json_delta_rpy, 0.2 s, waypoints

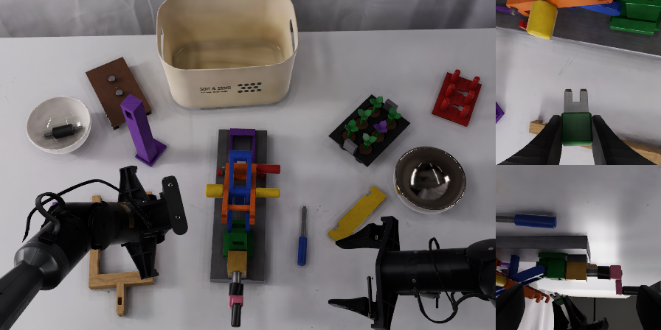R 249 -156 102, 19 76 -62, -98 21 -4, 84. L 343 121 102, 37 -30 -88, -93 -18 -32, 21. Camera -3 -4 968, 45 -1 -89, -3 -100 0

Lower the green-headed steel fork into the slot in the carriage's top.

{"right": {"position": {"x": 0.1, "y": -0.1, "z": 0.3}, "rotation": {"roll": -0.4, "pitch": -0.3, "yaw": 0.8}, "grip": 0.85}, "left": {"position": {"x": -18.2, "y": -21.4, "z": -1.5}, "rotation": {"roll": 11.4, "pitch": -1.6, "yaw": -18.3}, "grip": 0.00}}
